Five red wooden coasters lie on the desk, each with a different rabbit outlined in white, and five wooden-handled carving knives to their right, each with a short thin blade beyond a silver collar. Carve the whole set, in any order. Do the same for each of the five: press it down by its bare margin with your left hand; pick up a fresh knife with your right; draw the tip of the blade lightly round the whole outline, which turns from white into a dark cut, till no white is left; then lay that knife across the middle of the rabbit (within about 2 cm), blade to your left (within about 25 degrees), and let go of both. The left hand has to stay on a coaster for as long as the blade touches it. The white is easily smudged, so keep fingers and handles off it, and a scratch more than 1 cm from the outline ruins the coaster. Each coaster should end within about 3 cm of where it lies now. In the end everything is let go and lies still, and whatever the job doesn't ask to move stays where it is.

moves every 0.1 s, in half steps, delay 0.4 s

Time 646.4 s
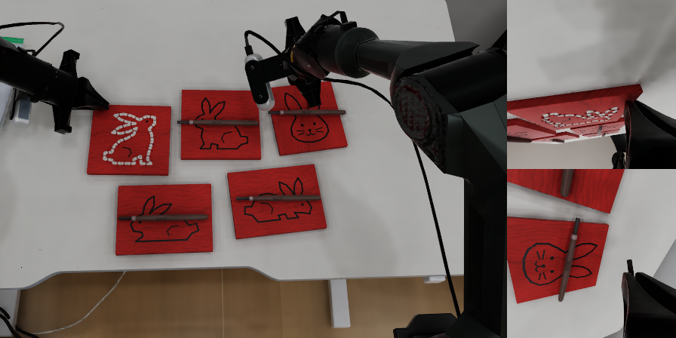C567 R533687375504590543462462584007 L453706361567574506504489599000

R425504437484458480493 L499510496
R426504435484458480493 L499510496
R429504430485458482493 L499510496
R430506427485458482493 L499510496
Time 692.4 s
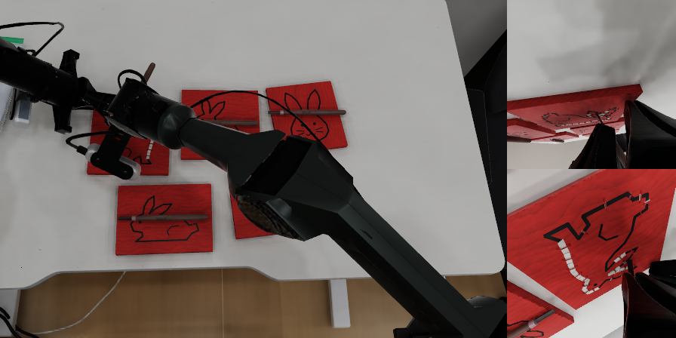C567 R463704356480589541410467527007 L453705361567574506503489599000

R531516504495504493493 L499510496
R533516503495504493493 L499510496
R530516502495504493493 L499510496
R525516500495502493493 L499510496
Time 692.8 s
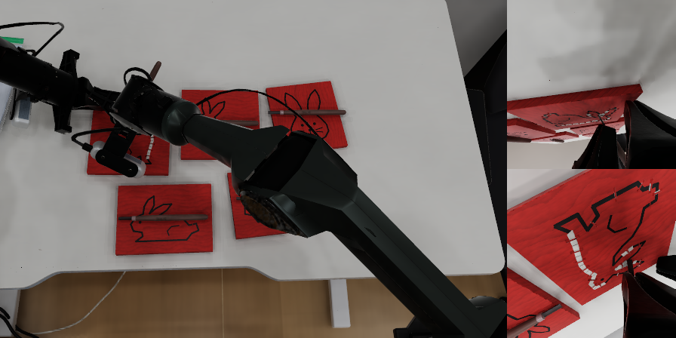C567 R466704357482589541410468529007 L453705361567574506503489599000

R520514497498502494493 L499510496
R518510498498502494493 L499510496
R515496499 L499510496
R509482501499502498493 L499510496
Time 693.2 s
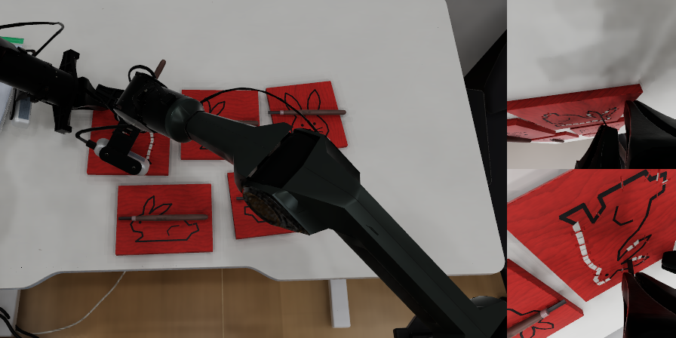C567 R467704358483590541410469530007 L453705361567574506503489599000

R509486501 L499510496
R505494502 L499510496
R509504501 L499510496
R508506499 L499510496
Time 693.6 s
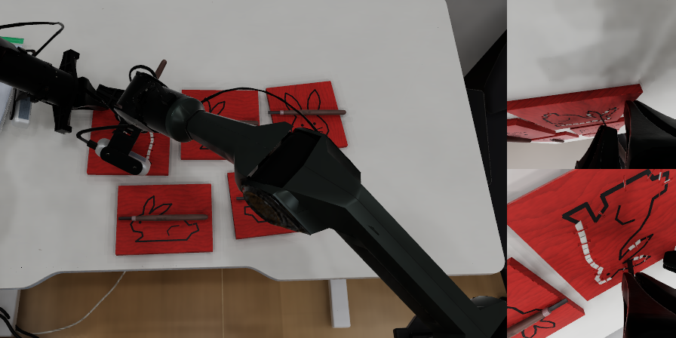C567 R468703358483590540410470530007 L453705361567574506503489599000

R508506499 L499510496
R508508499 L499510496
R508506499 L499510496
R508506499 L499510496
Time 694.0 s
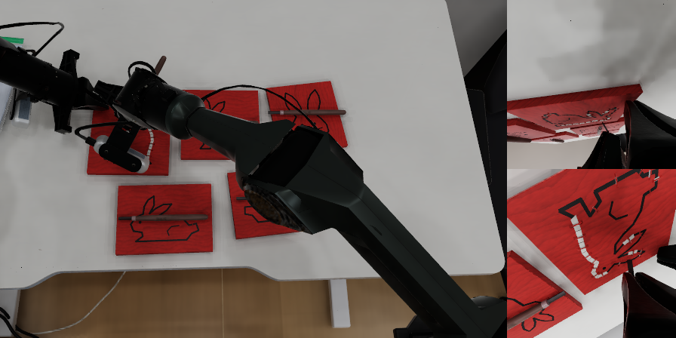C567 R468701358483590541410469530007 L453705361567574506503489599000

R508506499 L499510496
R506506500 L499510496
R504504499 L499510496
L499510496
L499510496
L499510496
L499510496
R502508499 L499510496
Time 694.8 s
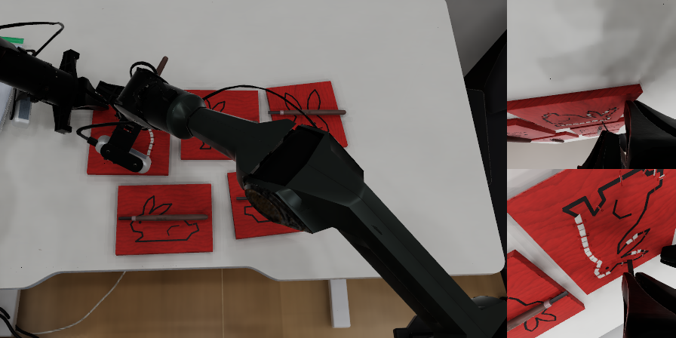C567 R469702358484590541410470531007 L453705361567574506503489599000

R503516501 L499510496
R500518500 L499510496
R496518499 L499510496
R489512498503498501493 L499510496
R484510497 L499510496
R484510497503496501493 L499510496
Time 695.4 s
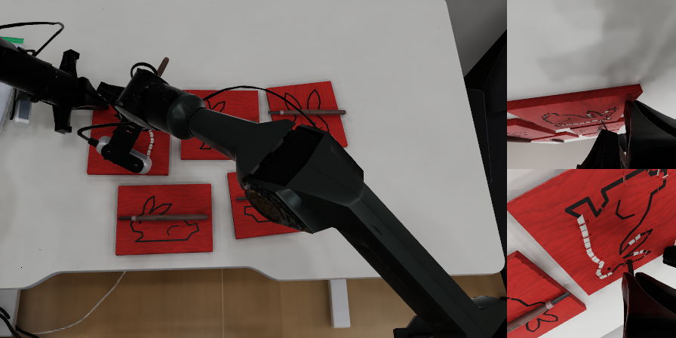C567 R469703358485590540410471531007 L453705361567574506503489599000

R484510497 L499510496
R484506497501496504493 L499510496
R486502496 L499510496
R484504497 L499510496
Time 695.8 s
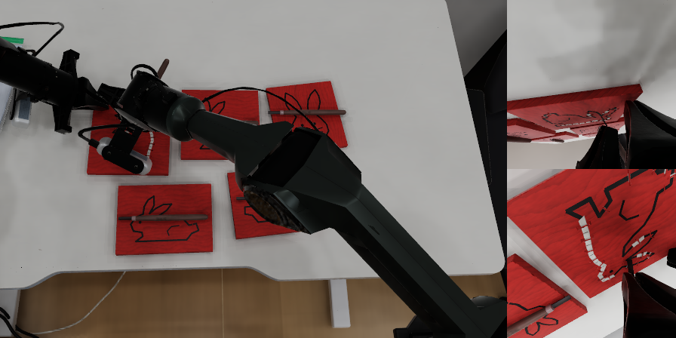C567 R469704359485590541410470531007 L453705361567574506503489599000

R480506497501496504493 L499510496
R480508497501496504493 L499510496
R481510494 L499510496
R481510494501496504493 L499510496
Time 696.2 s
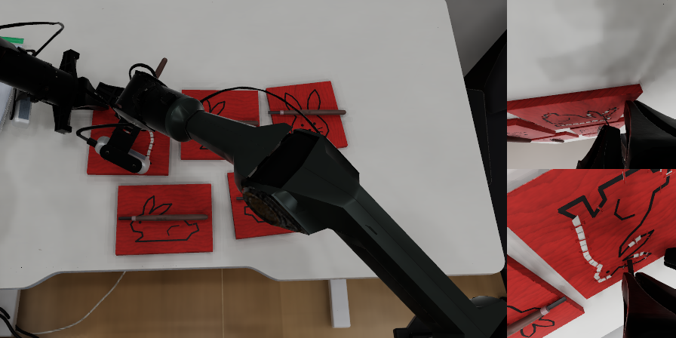C567 R468704359484589542410469531007 L453705361567574506503489599000

R481510494 L499510496
R481506494501496504493 L499510496
R481502494 L499510496
R482502496501496504493 L499510496
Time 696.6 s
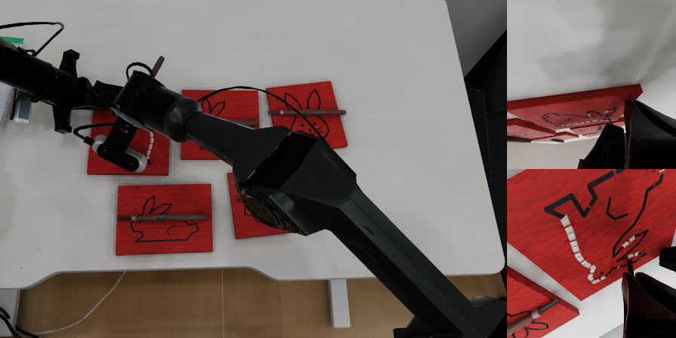C567 R466704360482589543410468530007 L453705361567574506503489599000

R482506496 L499510496
R482508498502498506493 L499510496
R482510498 L499510496
R482510498502498506493 L499510496
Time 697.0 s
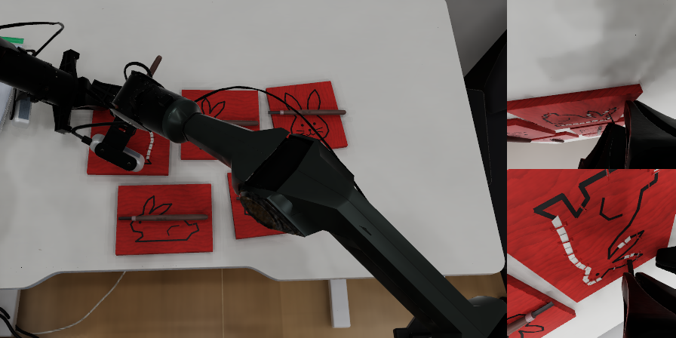C567 R465704361481588544411466529007 L453705361567574506503489599000

R480510498502498506493 L499510496
R482510498502498506493 L499510496
R480510498502498506493 L499510496
R482508498 L499510496
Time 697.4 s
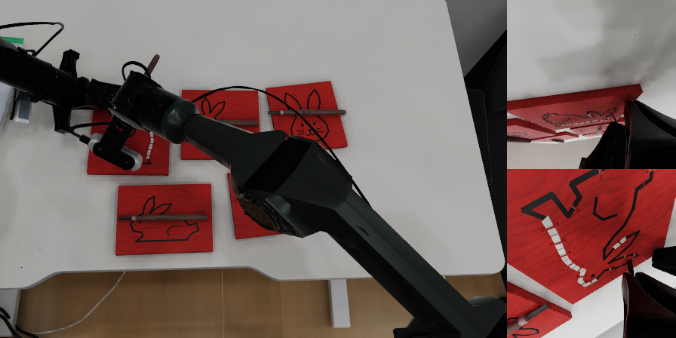C567 R464704361480587545411465529007 L453705361567574506503489599000

R484510497 L499510496
R487508494 L499510496
R491506493 L499510496
R494488494501498502493 L499510496
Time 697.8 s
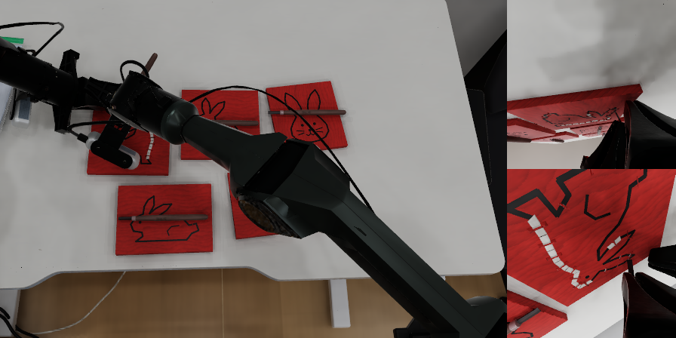C567 R462704362479586546412463528007 L453705361567574506503489599000

R494468494 L499510496
R497468484498496501493 L499510496
R496468478497496499493 L499510496
R496474470497494497493 L499510496
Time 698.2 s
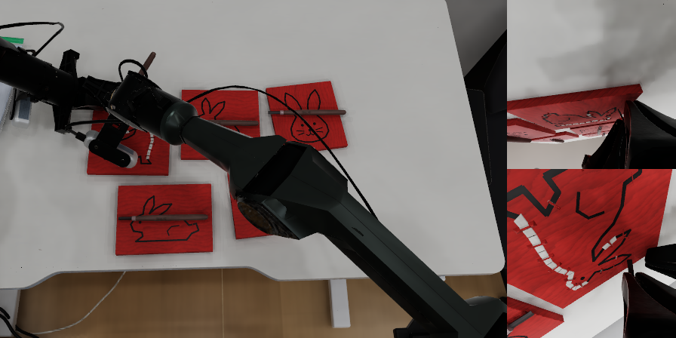C567 R462704363478586547412462528007 L453705361567574506503489599000

R496482465497494497493 L499510496
R496488465497494497493 L499510496
R495490474 L499510496
R492492484498496501493 L499510496
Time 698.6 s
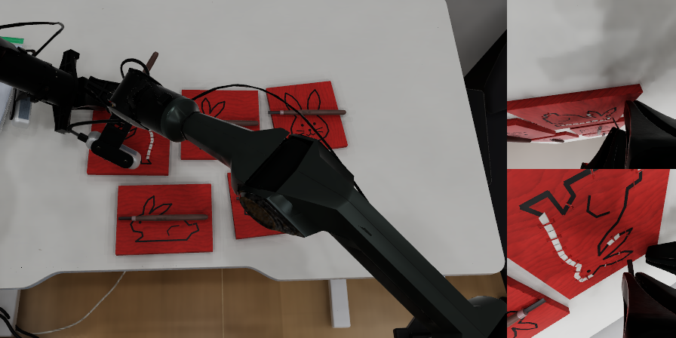C567 R464701361480587544411465529007 L453705361567574506503489599000

R490494489 L499510496
R488498491501496502493 L499510496
R490502489 L499510496
R487502492 L499510496
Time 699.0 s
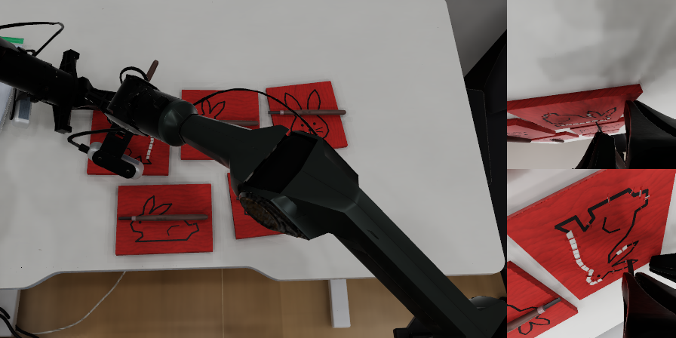C567 R465701355483590541409470528007 L453705361567574506503489599000

R487502494 L499510496
R486498496 L499510496
R487498498 L499510496
R488498496 L499510496
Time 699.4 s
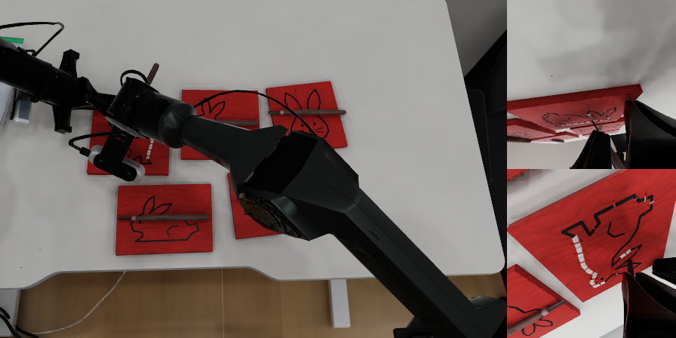C567 R466702354483590540409471528007 L453705361567574506503489599000

R489498498 L499510496
R488498496 L499510496
R490500497 L499510496
R493500498 L499510496
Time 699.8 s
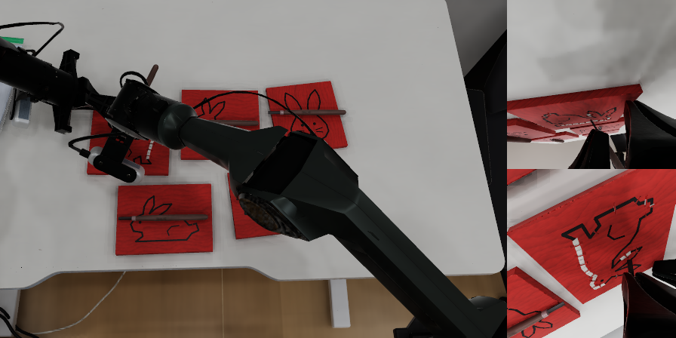C567 R466702354483590540409470528007 L453705361567574506503489599000

L499510496
L499510496
L499510496
L499510496
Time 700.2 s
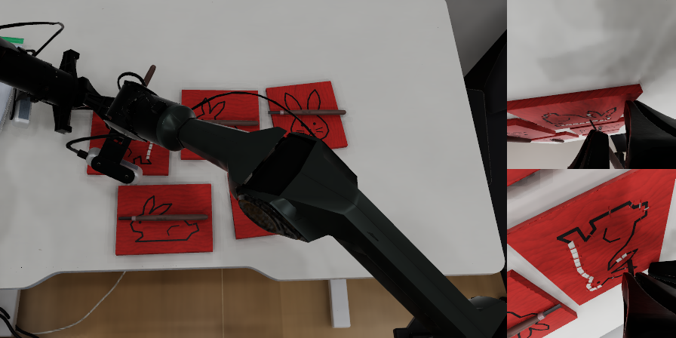C567 R464702354482589541409469526007 L453705361567574506503489599000

L499510496
L499510496
L499510496
L499510496
L499510496
R501506502497500499493 L499510496
R498514501 L499510496
R504518501 L499510496
R514518497496502495493 L499510496
R523514498495502493493 L499510496
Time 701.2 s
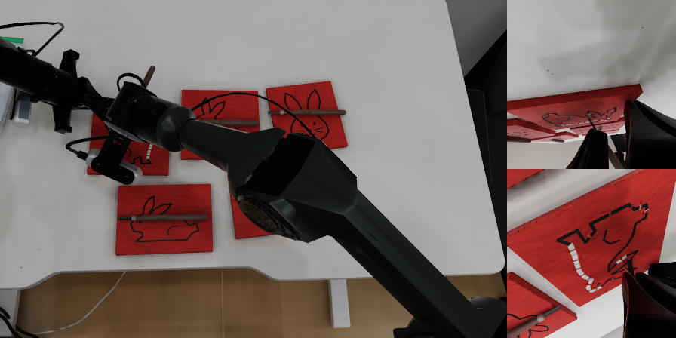C567 R464702354481589541409469526007 L453705361567574506503489599000

R529516498493504492493 L499510496
R533516497493504492493 L499510496
R535514498493504492493 L499510496
R539514501493504492493 L499510496
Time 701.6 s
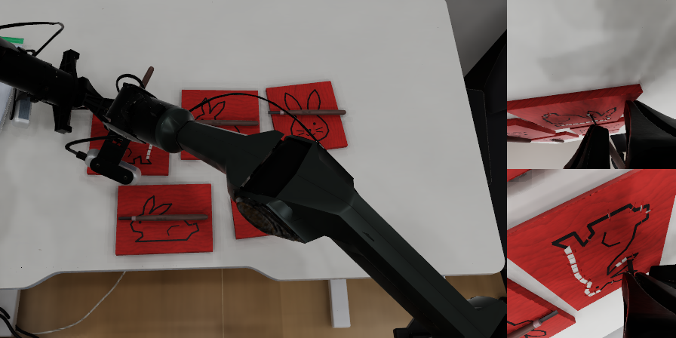C567 R463704354481589541409469526007 L453705361567574506503489599000

R539514503493506492493 L499510496
R538514506493506492493 L499510496
R538514506493506492493 L499510496
R539514508493506492493 L499510496
R539512508495506491493 L499510496
R536512504495504493493 L499510496
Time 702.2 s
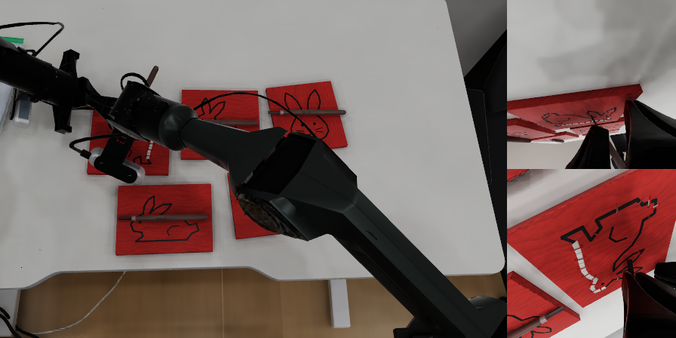C567 R465704355482590540409470527007 L453705361567574506503489599000

R530512502495504493493 L499510496
R525512500495502493493 L499510496
R523510498495502493493 L499510496
R516488498496502495493 L499510496
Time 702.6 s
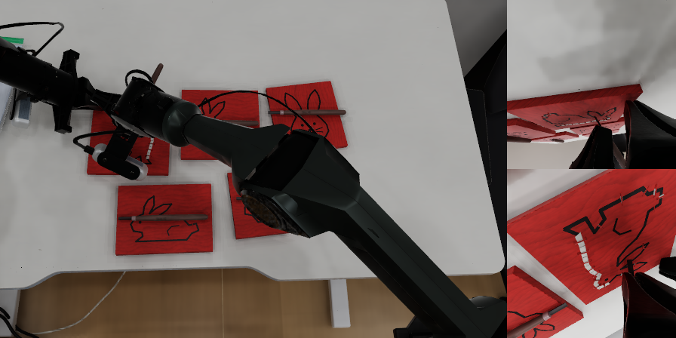C567 R467704356483590540409470529007 L453705361567574506503489599000

R511466500499500498493 L499510496
R517466488496500495493 L499510496
R519468474495498493493 L499510496
R523480458492496490493 L499510496
R530492447489494487493 L499510496
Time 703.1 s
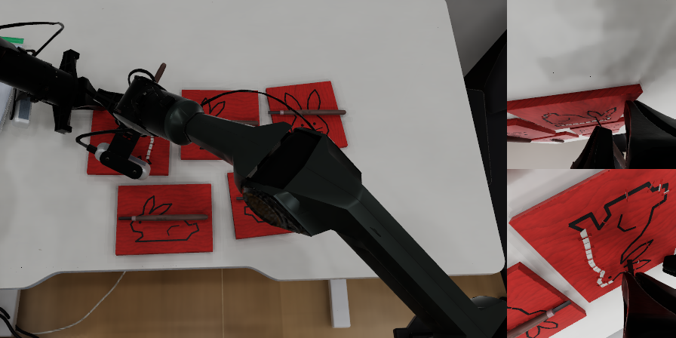C567 R468703356484590540409471530007 L453705361567574506503489599000

R531496436489492487493 L499510496
R530494434489492487493 L499510496
R524502441491494486493 L499510496
R518510449492494488493 L499510496
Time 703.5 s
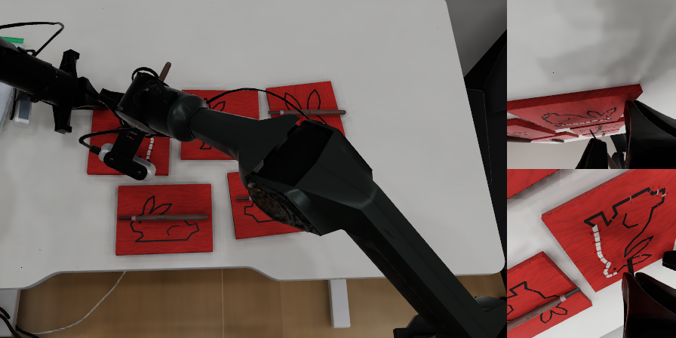C567 R472700353487592537408475530007 L453705361567574506503489599000

R513512466493496492493 L499510496
R512508481496498495493 L499510496
R508508493 L499510496
R505514496 L499510496
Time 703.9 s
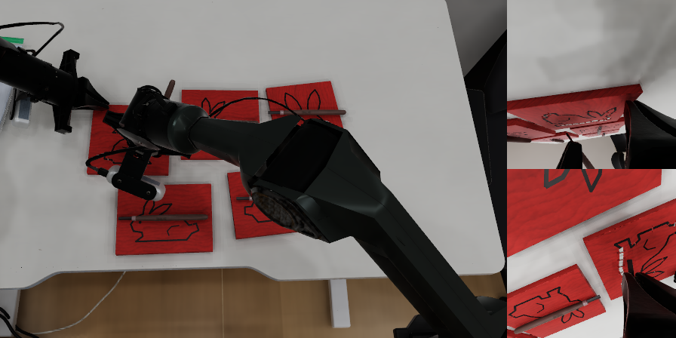C567 R476700343492594532405483527007 L453705361567574506503489599000

R502514499 L499510496
R503516501 L499510496
R500510506 L499510496
R499506509 L499510496
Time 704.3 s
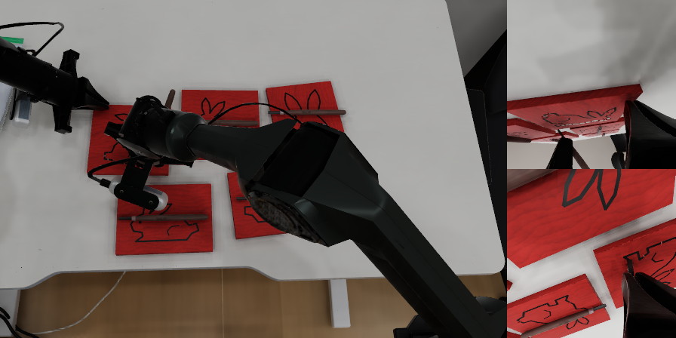C567 R477702340494595530405485526007 L453705361567574506503489599000

R499506509500502500493 L499510496
R501506508 L499510496
R505508507 L499510496
R509508507 L499510496
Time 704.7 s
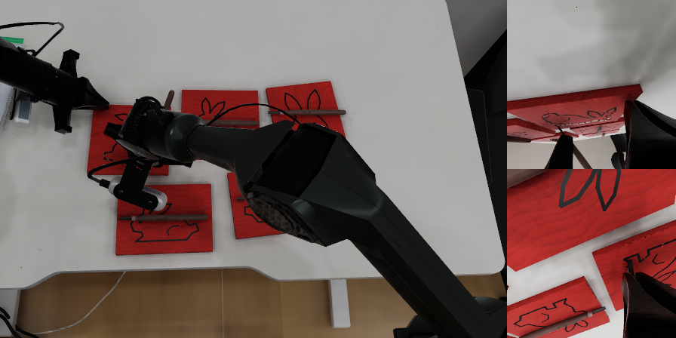C567 R476703341493595531405485526007 L453705361567574506503489599000

R514508510499504496493 L499510496
R519510510497504497493 L499510496
R519510512497506497493 L499510496
R519508512 L499510496
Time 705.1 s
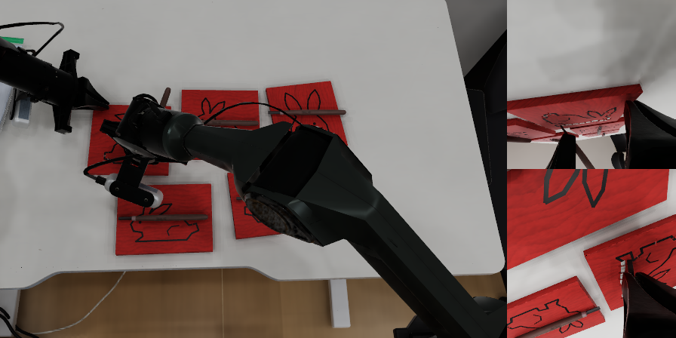C567 R474703342492594532405483526007 L453705361567574506503489599000

R519508512 L499510496
R517510511499504496493 L499510496
R517508511 L499510496
R516508509497504499493 L499510496
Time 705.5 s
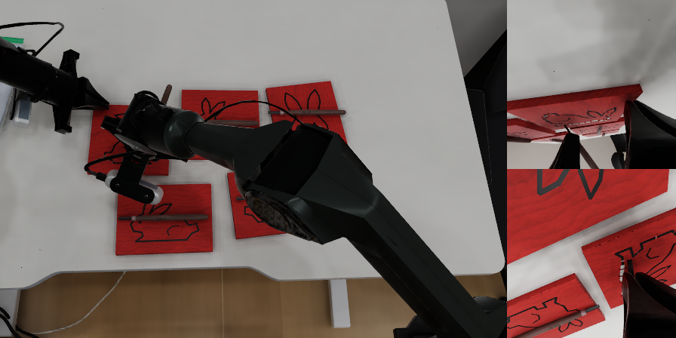C567 R474703344492594532405482527007 L453705361567574506503489599000

R517508511 L499510496
R519510512497506497493 L499510496
R517510513499506496493 L499510496
R517508513 L499510496
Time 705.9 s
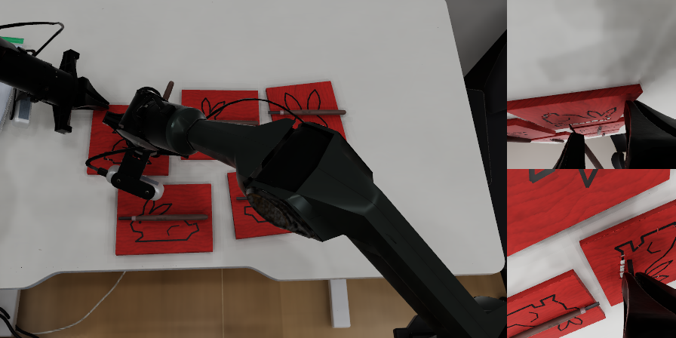C567 R475703346491594533406481528007 L453705361567574506503489599000

R518508509 L499510496
R517510507 L499510496
R517508505497502497493 L499510496
R513506502 L499510496
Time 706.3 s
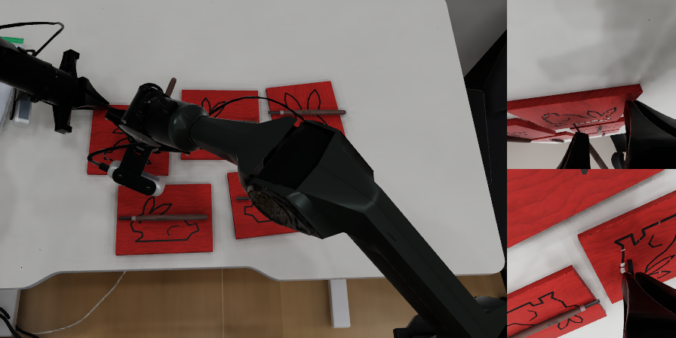C567 R475703347491594533406481529007 L453705361567574506503489599000

R509492497499500498493 L499510496
R503480490 L499510496
R505484490 L499510496
R505490496 L499510496
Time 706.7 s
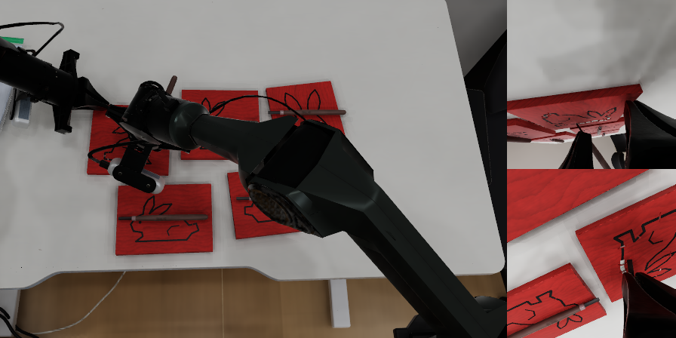C567 R475703348491594534407480530007 L453705361567574506503489599000

R505492496 L499510496
R507494495 L499510496
R507494495 L499510496
R507494495 L499510496
R507494495 L499510496
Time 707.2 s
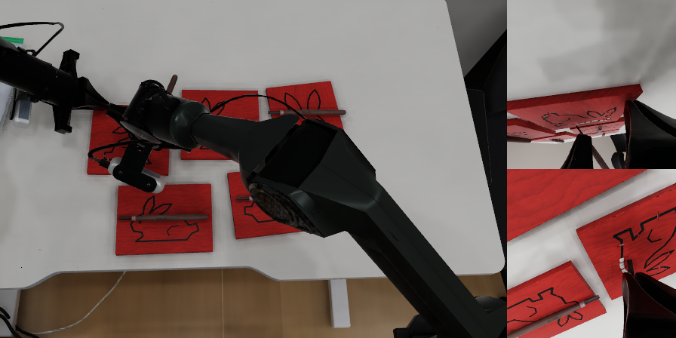C567 R476702348491594534407480530007 L453705361567574506503489599000

R507494495 L499510496
R505494496 L499510496
R503496497 L499510496
L499510496
L499510496
L499510496
L499510496
L499510496
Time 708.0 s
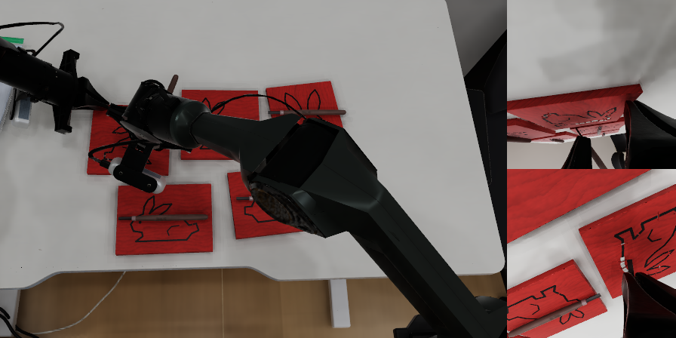C567 R476702348492594534406481530007 L453705361567574506503489599000

R501508502 L499510496
R503516501 L499510496
R505520502 L499510496
R508524504497502499493 L499510496
R513522508 L499510496
R515518512 L499510496
R512512515498504501493 L499510496
R510510516 L499510496
R503510516501504502493 L499510496
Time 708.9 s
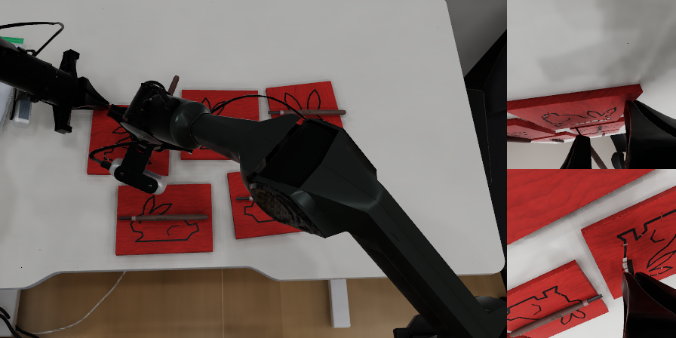C567 R477703348493594533406482530007 L453705361567574506503489599000

R499510515 L499510496
R498510513 L499510496
R501510515501502502493 L499510496
R501510515 L499510496
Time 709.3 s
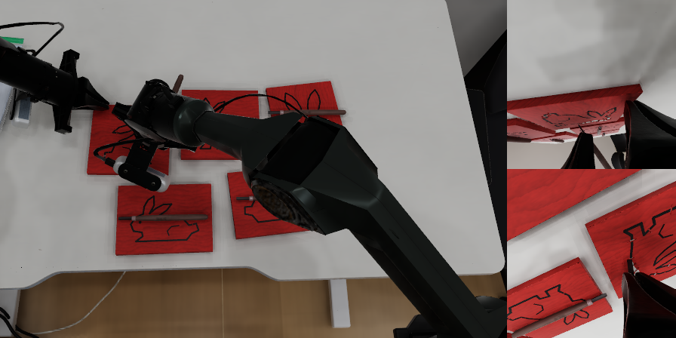C567 R478703349493594533407482531007 L453705361567574506503489599000

R502510516501502504493 L499510496
R502510516 L499510496
R502510516501504502493 L499510496
R497508516501502504493 L499510496
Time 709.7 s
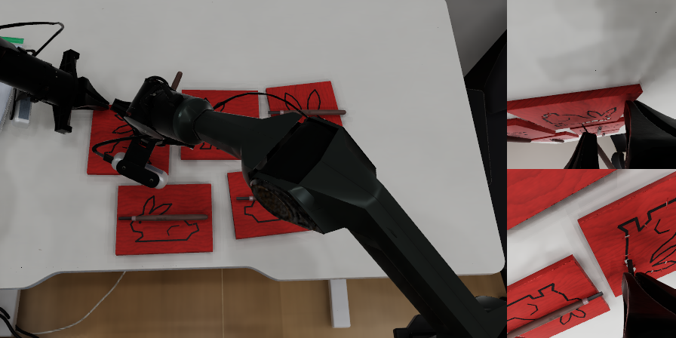C567 R477703351492594534407480532007 L453705361567574506503489599000

R495508517 L499510496
R495508517501502504493 L499510496
R497510516 L499510496
R498510513 L499508496
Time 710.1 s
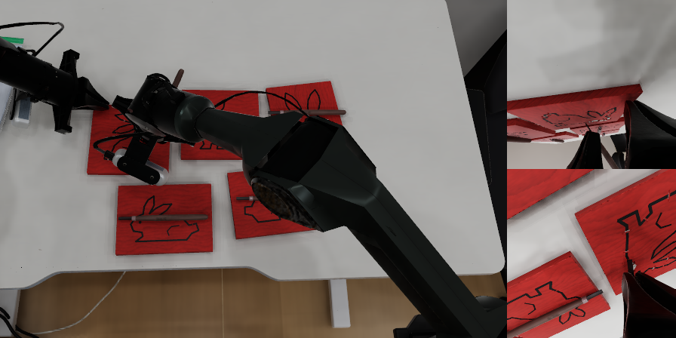C567 R477703352492593535408480532007 L453705361567574506503489599000

R498510513501502504493 L499510496
R500510511 L499510496
R500510511 L499510496
R499510509 L499510496
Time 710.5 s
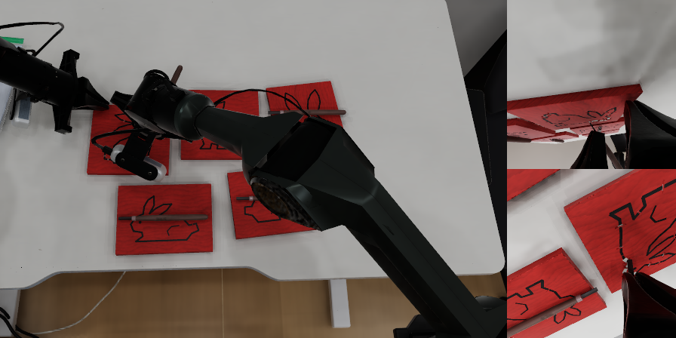C567 R476703354491593536408478533007 L453705361567574506503489599000

R497508510 L499510496
R496494508 L499510496
R496480508 L499510496
R498486505 L499508496
R498492505 L499510496
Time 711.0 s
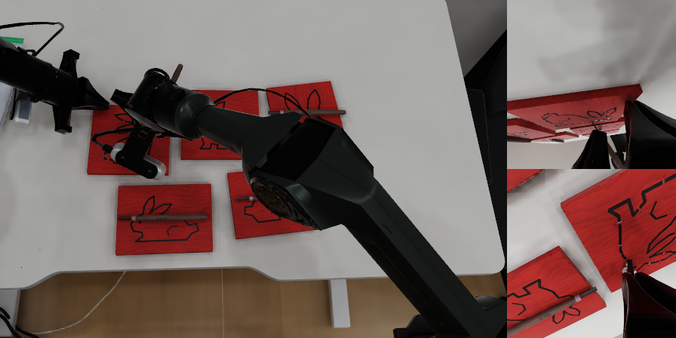C567 R476703355491593537408478533007 L453705361567574506503489599000

R498506505 L499510496
R500518506 L499510496
R503520508 L499510496
R505524509 L499510496
